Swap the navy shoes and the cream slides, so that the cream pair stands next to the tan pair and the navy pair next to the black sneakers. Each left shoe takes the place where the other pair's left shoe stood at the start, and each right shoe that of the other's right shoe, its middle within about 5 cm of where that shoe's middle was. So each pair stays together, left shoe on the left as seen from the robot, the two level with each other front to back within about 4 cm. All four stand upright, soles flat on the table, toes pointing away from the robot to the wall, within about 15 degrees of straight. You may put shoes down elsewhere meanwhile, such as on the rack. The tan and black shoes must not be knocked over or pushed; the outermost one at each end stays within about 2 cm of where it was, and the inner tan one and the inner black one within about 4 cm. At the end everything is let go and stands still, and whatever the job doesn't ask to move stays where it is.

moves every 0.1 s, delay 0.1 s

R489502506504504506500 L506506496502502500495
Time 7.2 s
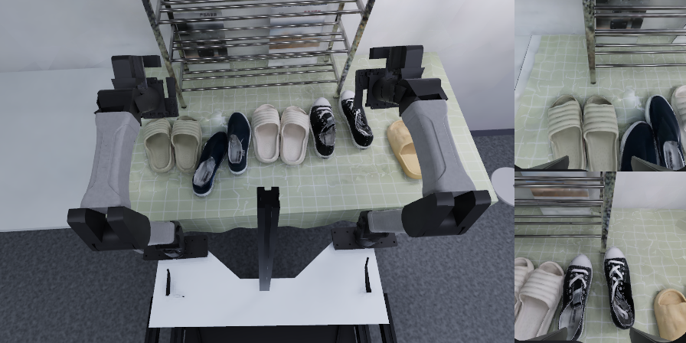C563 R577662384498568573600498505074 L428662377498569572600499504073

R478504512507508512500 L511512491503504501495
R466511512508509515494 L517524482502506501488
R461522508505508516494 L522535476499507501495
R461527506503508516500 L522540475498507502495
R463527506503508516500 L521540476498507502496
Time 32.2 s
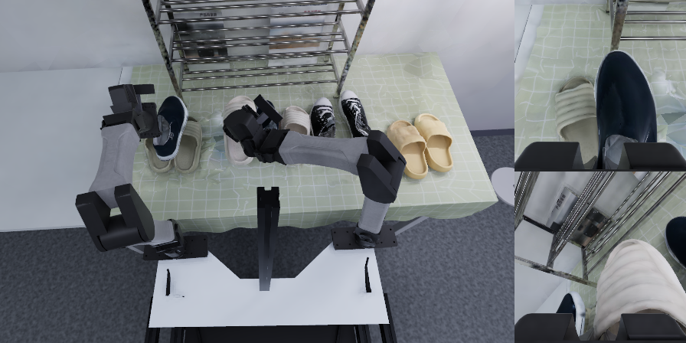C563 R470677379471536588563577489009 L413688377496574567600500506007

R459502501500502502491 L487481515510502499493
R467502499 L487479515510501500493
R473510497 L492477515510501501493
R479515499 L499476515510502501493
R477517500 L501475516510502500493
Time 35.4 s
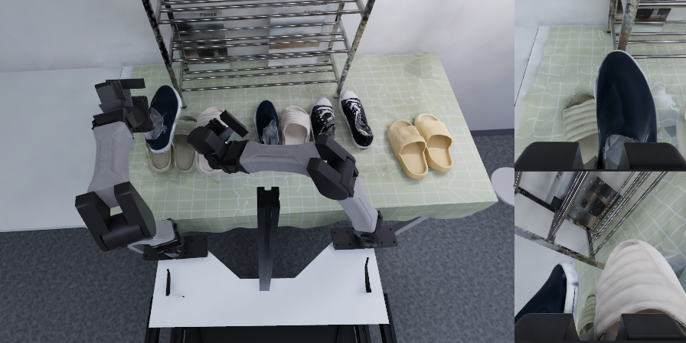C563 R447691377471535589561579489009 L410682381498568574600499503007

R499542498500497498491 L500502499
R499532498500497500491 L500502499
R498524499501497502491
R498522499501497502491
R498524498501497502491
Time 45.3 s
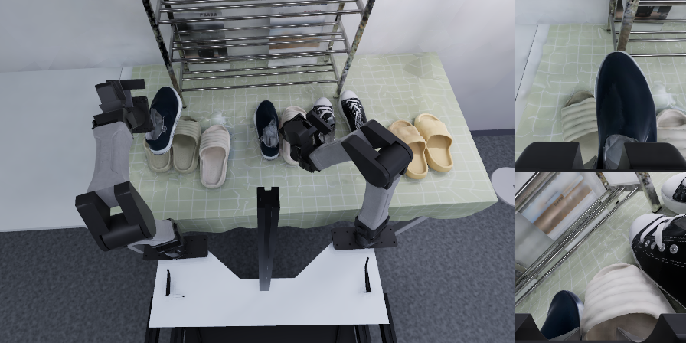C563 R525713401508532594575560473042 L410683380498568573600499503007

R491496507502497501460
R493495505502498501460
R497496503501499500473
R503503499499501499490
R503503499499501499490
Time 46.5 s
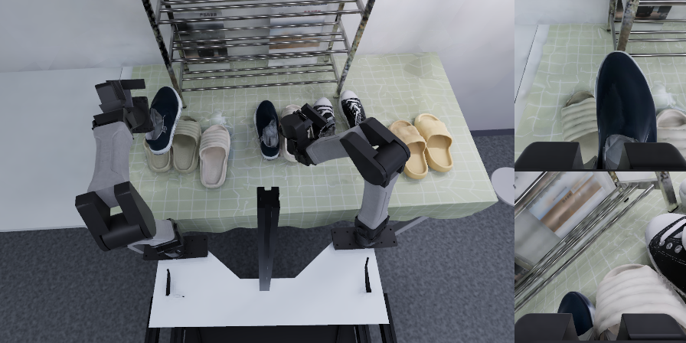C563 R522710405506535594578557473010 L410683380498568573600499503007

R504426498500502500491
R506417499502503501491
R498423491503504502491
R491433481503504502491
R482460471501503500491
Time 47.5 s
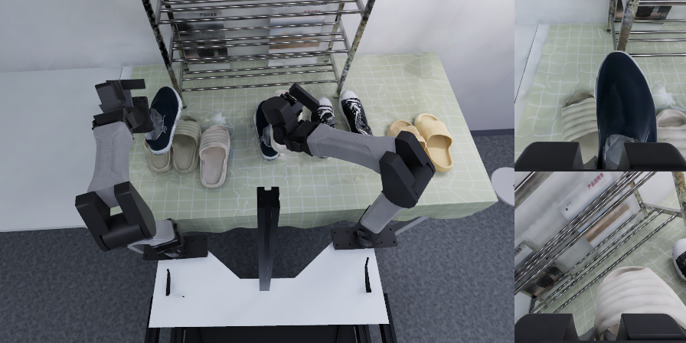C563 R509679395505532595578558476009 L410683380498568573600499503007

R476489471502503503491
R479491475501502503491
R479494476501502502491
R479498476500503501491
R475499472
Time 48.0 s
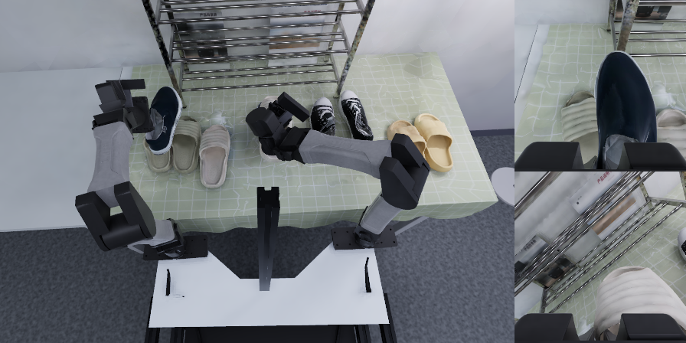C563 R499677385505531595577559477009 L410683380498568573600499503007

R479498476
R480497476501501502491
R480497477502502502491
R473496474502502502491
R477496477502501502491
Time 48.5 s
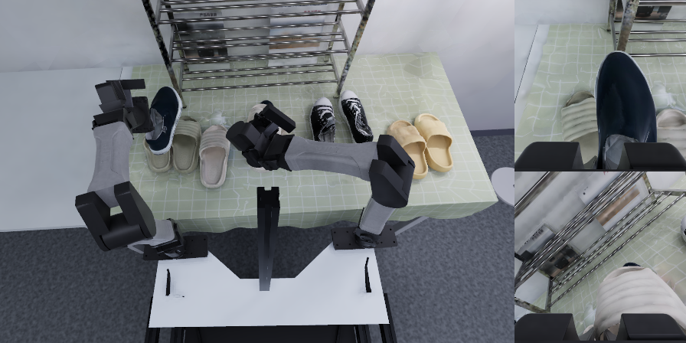C563 R489677376503531595577560479009 L410683380498568573600499503007

R481502479
R488506483
R488508486501503501491
R488508485
R489504485501501501491
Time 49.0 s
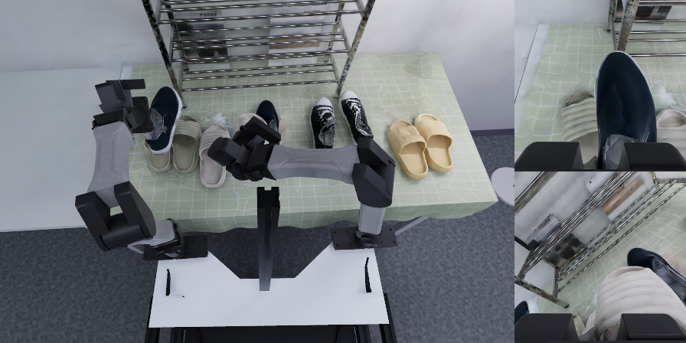C563 R480681369502531595577560480009 L410683380498568573600499503007

R491500488
R493498491
R495498492502501501491
R496500492
R495500491
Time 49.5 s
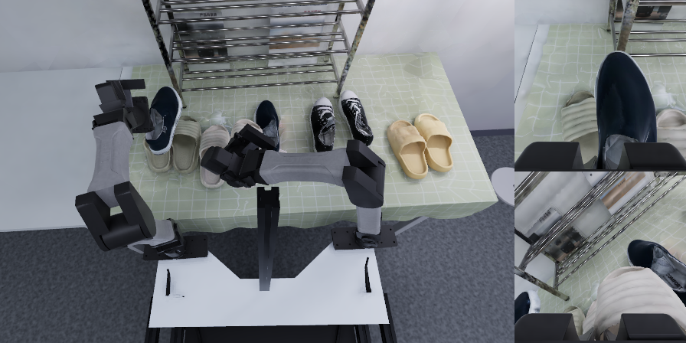C563 R476684366501531595578560480009 L410683380498568573600499503007

R494500491
R495499492
R497496494
R499494495
R500493496
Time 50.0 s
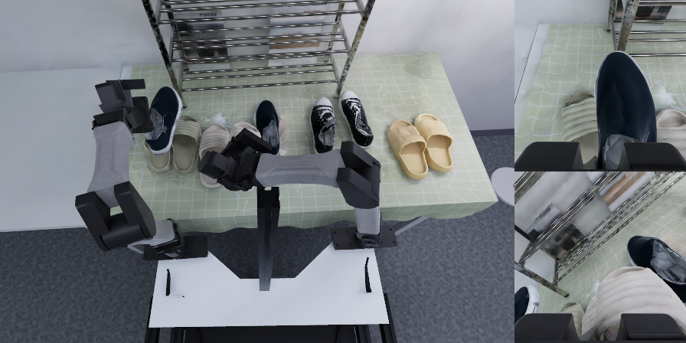C563 R475686365501531595578560480009 L410683380498568573600499503007

R500494496
R500494495
R500495496
R500496497
R501498499
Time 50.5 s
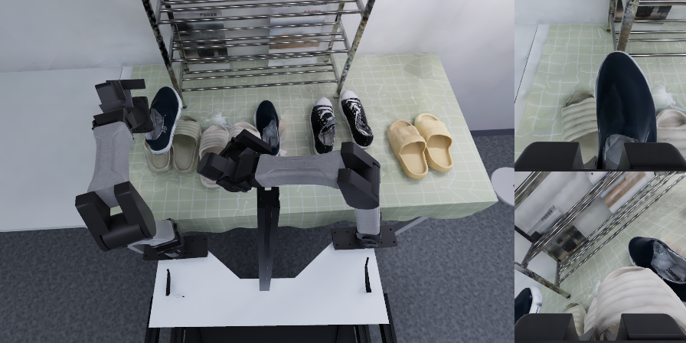C563 R474685363501529596577561480009 L410683380498568573600499503007

hold
hold
hold
hold
R495507502502498502491
R491515503503498503491
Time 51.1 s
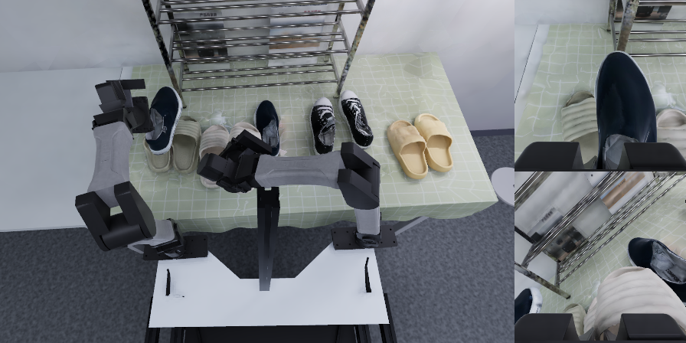C563 R475684363502529596577561480009 L410683380498568573600499503007

R492529503504498502491
R495541502503498500491
R496548501502498498491
R495546502501497498491
R496538508
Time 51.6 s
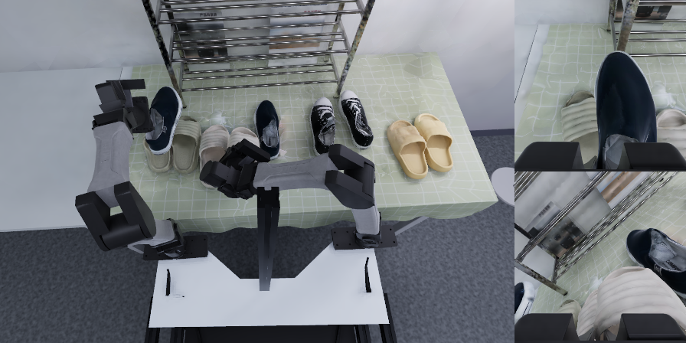C563 R473697364500527596577561483009 L410683380498568573600499503007

R497532513501497500491
R498526521
R500523528
R500521531
R500520529498497500491
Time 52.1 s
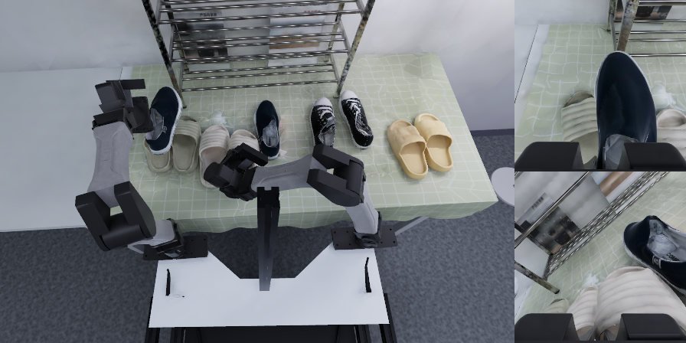C563 R473705371501525597577561484009 L410683380498568573600499503007

R499518525498497500491
R498517523498496499491
R496513516499496500491
R497510517499497500491
R498507517
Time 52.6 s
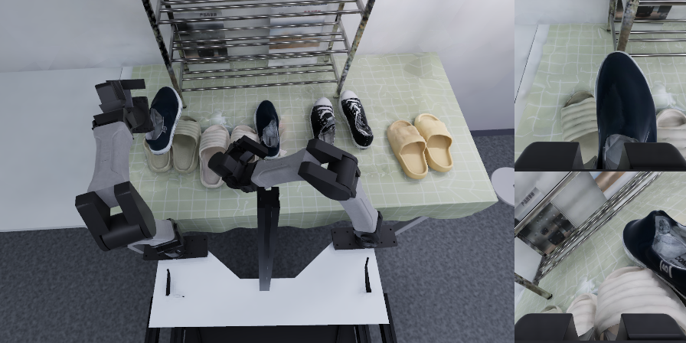C563 R473709378500526596578560483009 L410683380498568573600499503007

R498506518
R499505516
R500506516
R501507515
R501507516
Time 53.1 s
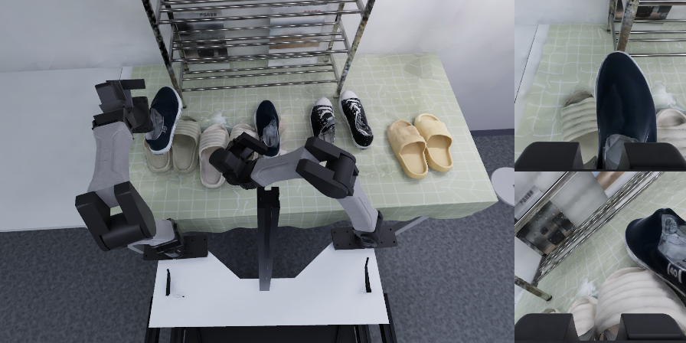C563 R472710381500526596578561484009 L410683380498568573600499503007

R502507517
R502507516
R502508514
R502508511
R503508510
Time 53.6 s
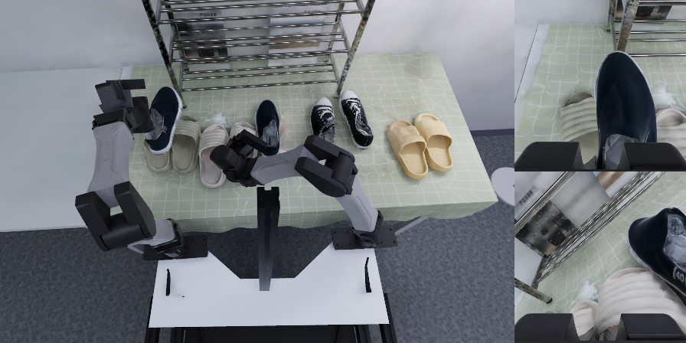C563 R472710384499526597577561484009 L410683380498568573600499503007

R503508509
R503508509
R503508507
R503508504499500498528
R502508501499500498528
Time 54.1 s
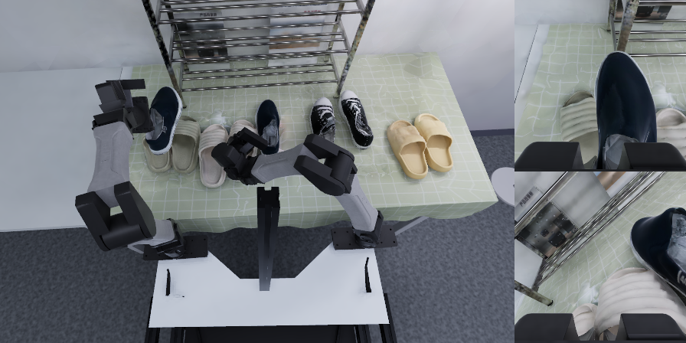C563 R472710386499525597577562485011 L410683380498568573600499503007

R502508499498500497526
R500502497
R496497494
R496496494
R497496495
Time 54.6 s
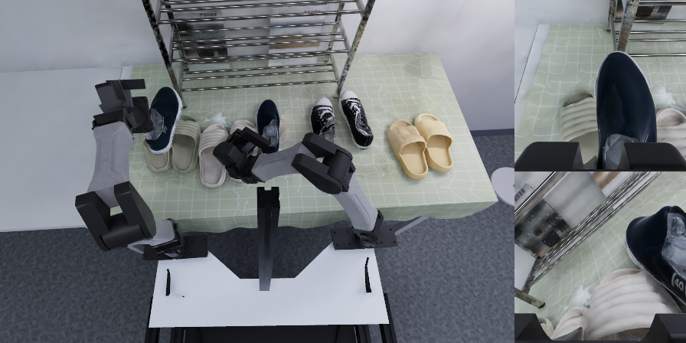C563 R474713388501527596578560483038 L410683380498568573600499503007

R497495496
R496494496
R496493497
R497492499
R498492501501500503500
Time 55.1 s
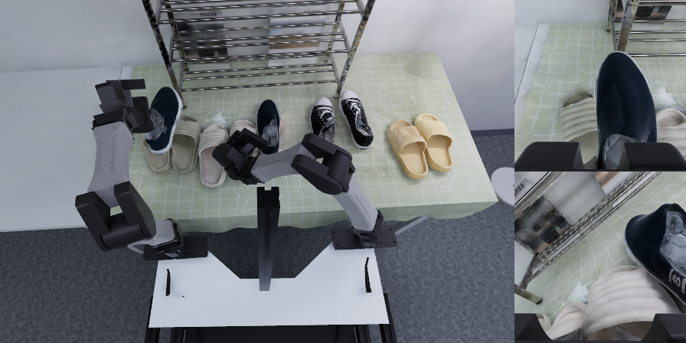C563 R474714386500528596580558483038 L410683380498568573600499503007

R499493501501500503500
R499493501
R499493502
R500493502
R500494501
R500496501
R500498501
hold
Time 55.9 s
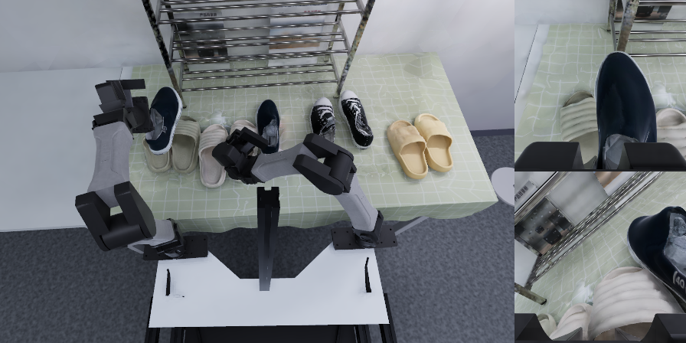C563 R473712386499527596579559484038 L410683380498568573600499503007

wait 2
R502498493500501500500
R503495486500502499500
R506492478499502497500
R509492471498502493500
R510484474498502493500
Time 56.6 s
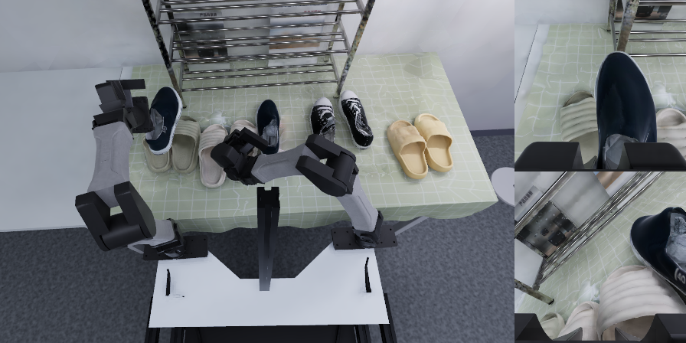C563 R471707382498527596576563484038 L410683380498568573600499503007

R511478479499502493500
R511475485499502494500
R510468489500502495500 L506500500500497501493
R509463490500502495500 L512500501500495501493
R508459491501502496500 L516499501500493501493
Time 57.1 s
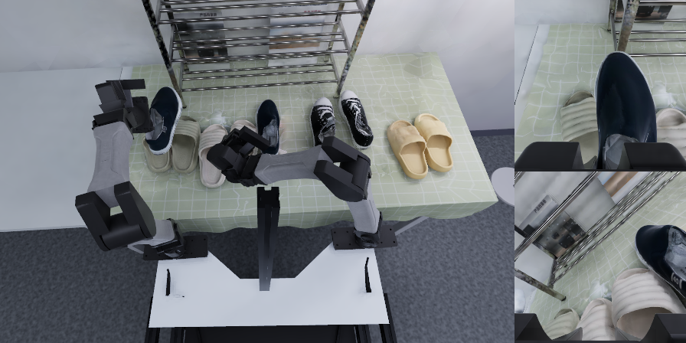C563 R472695376497527596576563485038 L410683381497569573600500504007

R508468492500502495500 L515499500500493500493
R521479493500501494500 L522497500501493499493
R535490495499501493500 L530496500502494500493
R546496495499500492500 L540496501502495500493
R536503496498500491500 L530494500503495500493
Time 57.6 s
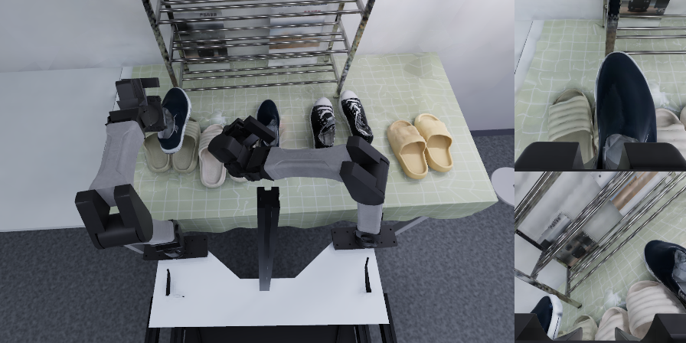C563 R478680374496525597573566486038 L423685382497571571600501504007

R536507500498499492500 L527491501504494499493
R538511501498499492500 L527491501504493500493
R548515499498498491500 L533491502504493501493
R537510501498499493500 L530491502504495500493
R534505501499498494500 L529491504504494499493
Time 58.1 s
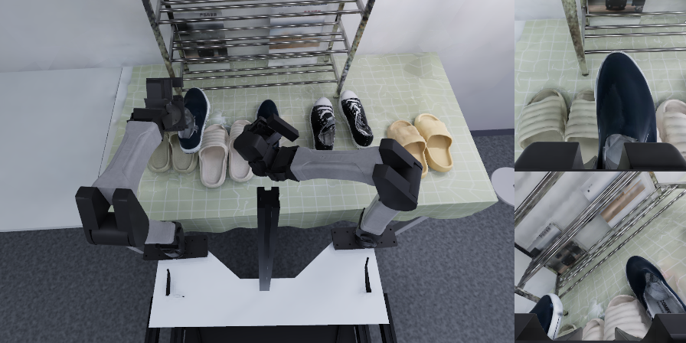C563 R495680374498527596576563484038 L438685382498570571600501502007

R534505500499498495500 L529491506504493500493
R543510499498497493500 L534491508504493500493
R534511500498498493500 L530489508504495499493
R533510500498497494500 L530487508504494499493
R534511499498497494500 L530486508504493500493
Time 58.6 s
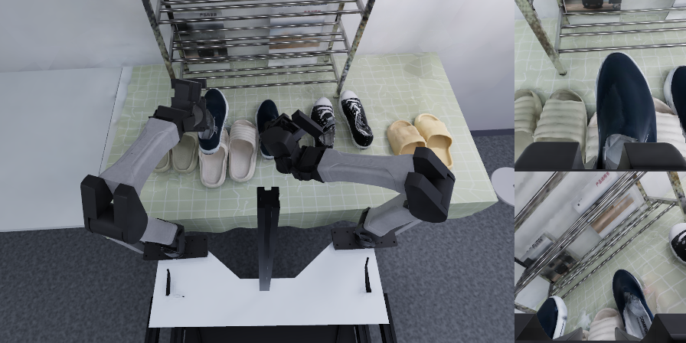C563 R507678375497526596575564485038 L450686382498570571600501501007

R543513498497497493500 L537487508504493501493
R533511499498497493500 L530489505503495500493
R530511498498496493500 L528491504502494500493
R532514497497495493500 L527491504502493501493
R541516497496496492500 L534491506502493501493
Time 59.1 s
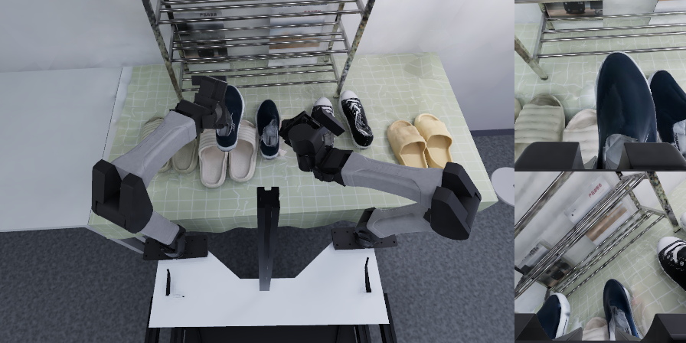C563 R522677375495526596576564486038 L465684385497570572600502502007

R531514498496497492500 L529491503502495500493
R529514497496495492500 L529491502502495500493
R531520496494494491500 L528491502502494501493
R542523495493495491500 L535491504502494502493
R530522495493496491500 L528492502502495501493
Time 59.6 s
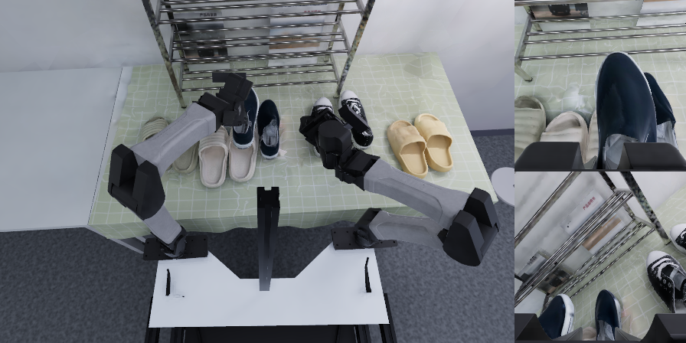C563 R538673377495523597574566488038 L480684387498570572600503501007

R527523494493496491500 L527492502502495501493
R530527495492497490500 L526492503503494502493
R541528496491499490500 L533491505503495502493
R535526496492499491500 L530492502503496501493
R524526495491498492500 L531493501503496501493
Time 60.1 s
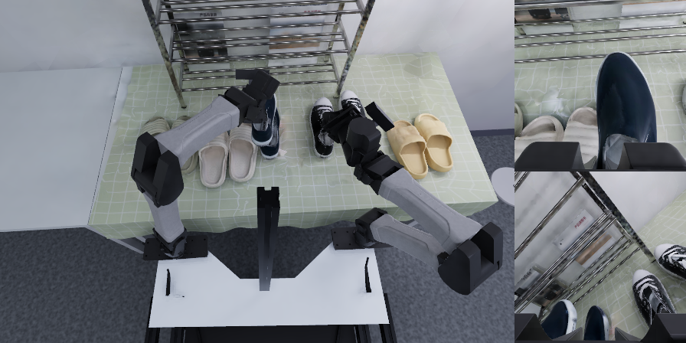C563 R553669378499519598573567488038 L496684388499569572600502499007

R518530495490498492500 L530493503503495501493
R520531496490499493500 L535493506504495501493
R518531496490500493500 L528494504504495501493
R510530496490499493500 L524500501503495501493
R502530496490498494500 L518504500502495502493
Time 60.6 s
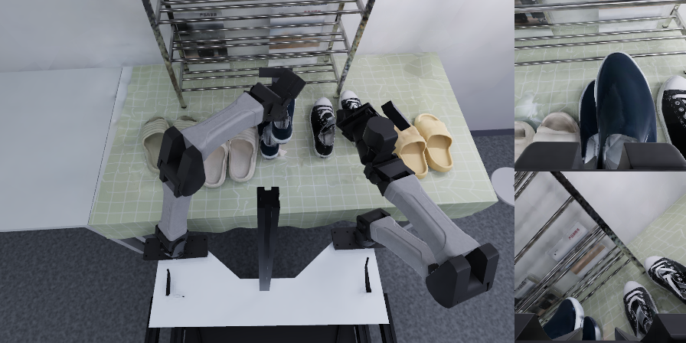C563 R560669379500519598573567487038 L510684390500569573600501498007

R502530496490498494500 L517507502502495502493
R503530496490499494500 L516507501503495502493
R503530496490499494500 L513504500503495502493
R503530496490500494500 L510500500503495502493
R503527497491500494500 L507497502504496501493
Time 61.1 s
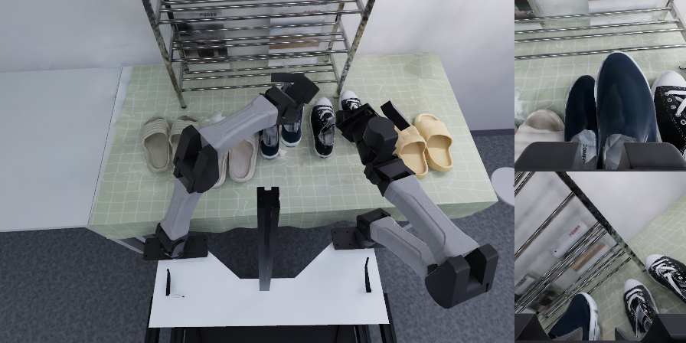C563 R559671378499522598575565487038 L517690391499570572600503499007

R503519498493500496500 L505496502504496501493
R502511500496500497500 L504498502504496501493
R501504501 L506499502504496501493
L507500502504496501493
L507497502504496501493
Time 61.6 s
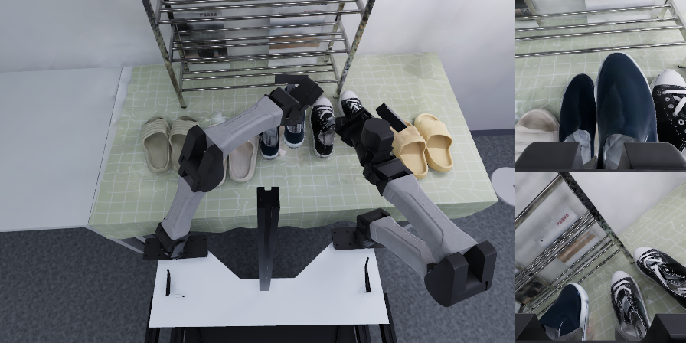C563 R560676377500528596578560483038 L519692391499570572600503499007

L505494502504496500493
R499498500 L502492501504496500493
L499492501504496501493
L499492501504496501493
L499492501504496501493
L499492501504496501493
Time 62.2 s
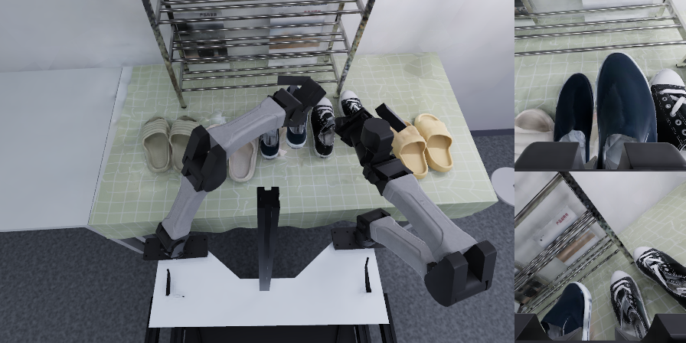C563 R560677377500528596578560483038 L521692391498569572600503500007

L499493501503497501493
L499496500
hold
L498503500
L498503500
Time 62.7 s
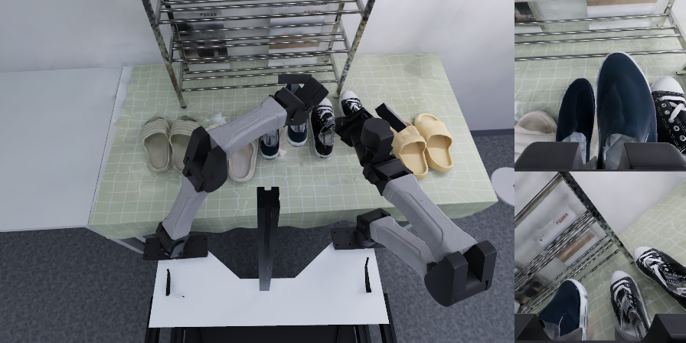C563 R560677377500528596578560483038 L521690391496567574600504503007

hold
hold
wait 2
R506499496499498501500 L505508502501500498493
R511500491498495501500 L511517505501500496493
R520497488499496500500 L512529505501500496493
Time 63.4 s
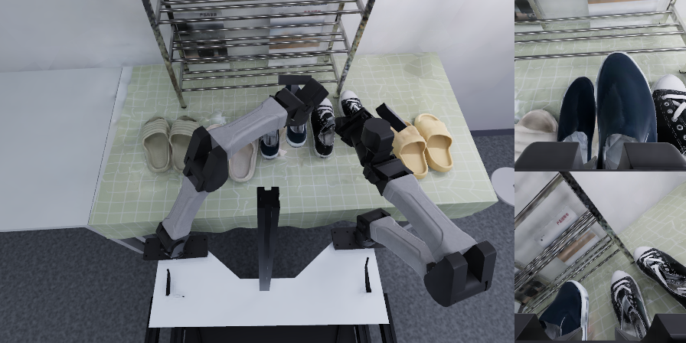C563 R562676377500527596577561483038 L521691392496567574600504503007

R523497486499495499500 L511540504
R523500487498497499500 L508544502
R524502489497499499500 L506542501499501499493
R512504492497497499500 L507533501
R502504494497496499500 L508526502501501496493
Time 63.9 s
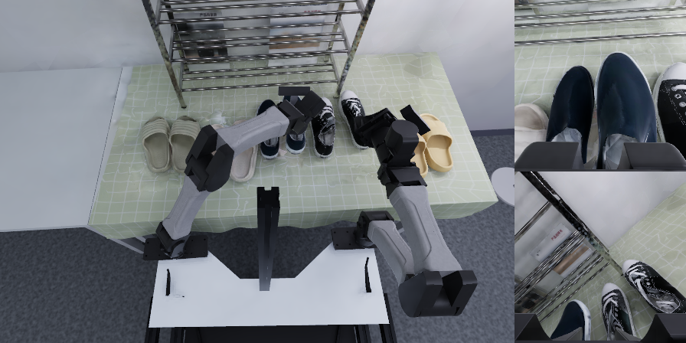C563 R575673375504525597576563481038 L521704392494568573600505503007

R494503495497495499500 L509523502501501496493
R495502496498496499500 L508524502501501496493
R497502497498497499500 L507526501501501497493
R498500497 L505528500
R498500498 L503529498499501499493
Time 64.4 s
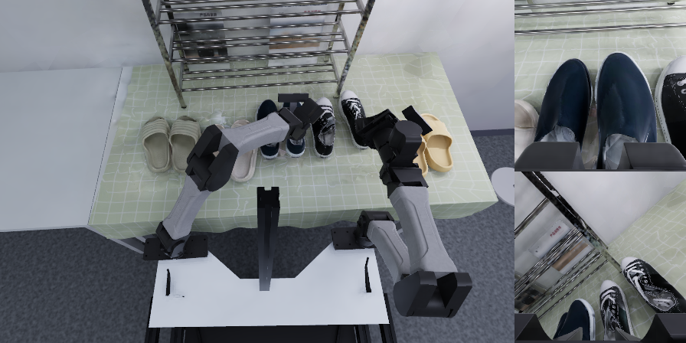C563 R574674374500527596576562482038 L522711392495567574600504503007

R499498498 L502528498
R500496500 L503521498
R500495500 L503515498
R500495501 L504510499
R500494501 L503510498
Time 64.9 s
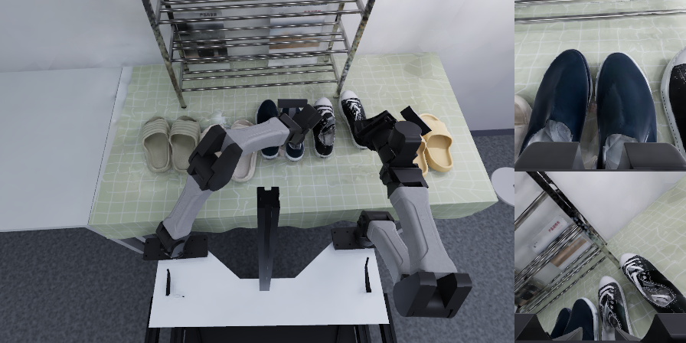C563 R574675373499529596577561482038 L522716392495567574600504503007

R500494501 L502510498
R501495501 L502510498
R501497501 L502509497499501500520
L502507498499501500520
L502507498499501500518
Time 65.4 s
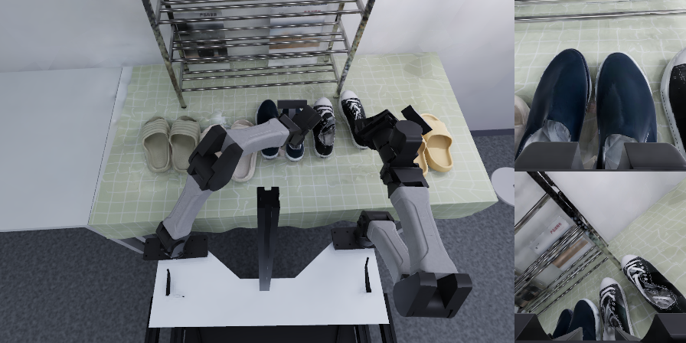C563 R574674373499528596577561483038 L523716393496566575600501504028

L498509495497501502500
L495511493496501503500
L494510493496501504500
L495509493496501503500
L496507494496501503500
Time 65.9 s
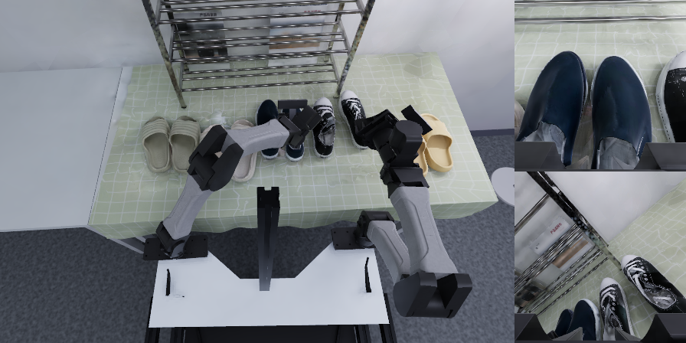C563 R574674374499528596577561483038 L523717393497565576600501503026

L495500488496500503500
L495493483496500504500
L495486478497500504500
L494477476498500504500
L495460480
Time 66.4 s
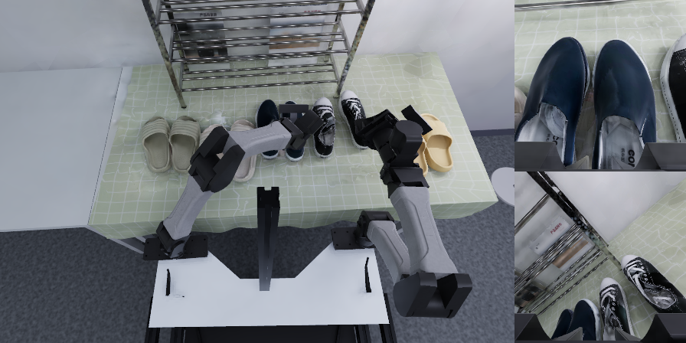C563 R574674374499528596577561483038 L522719388495569572600505502026

L495446481
L498439483
L498429488503501497500
L496423494505500494500
L492420497506499493500
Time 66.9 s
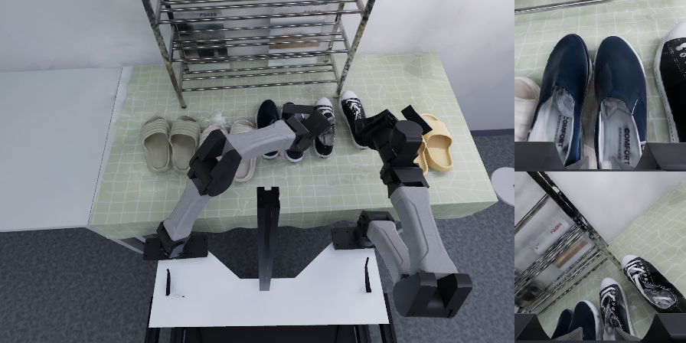C563 R574674374499528596577561483038 L522711380492572569599510500026

L494433500506499493500
L485440497505499494509
L474446493504499496509
L465446489504499497506
L470454492504499497500
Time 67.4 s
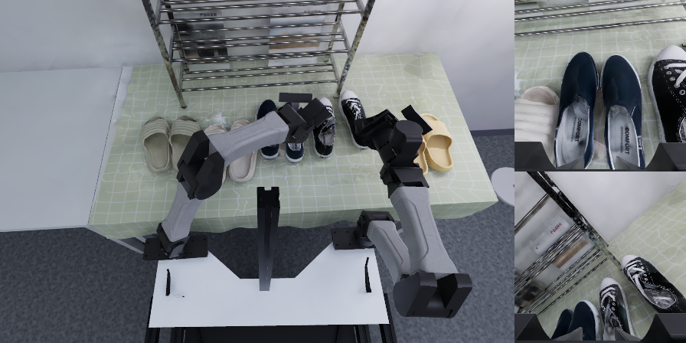C563 R574674374499528596577561483038 L518694377495570571600507501037

L471457494504499497505
L473463496503499497505
L470467495
L471466497503499498500
L474467499503499498500
